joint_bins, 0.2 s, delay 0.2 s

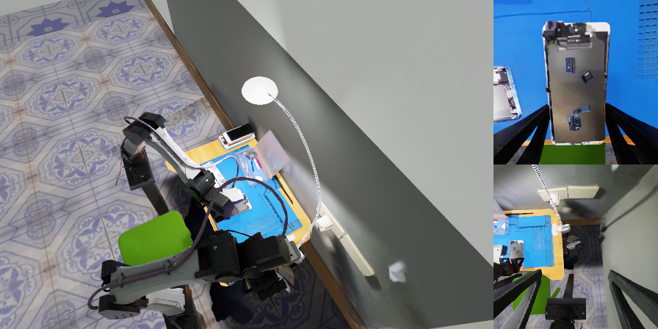R joints -14 74 90 -79 -5 -12, 272 -359 311, 46 -1 -89, -1 -100 1, 90. L joints -60 123 84 -42 -16 -60, 253 -39 24, 31 0 -95, 1 -100 0, 70. Camera 144 -506 1074, 22 50 -84, 91 -41 0

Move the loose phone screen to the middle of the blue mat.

128 128 128 128 128 128 255 127 129 128 129 128 127 185
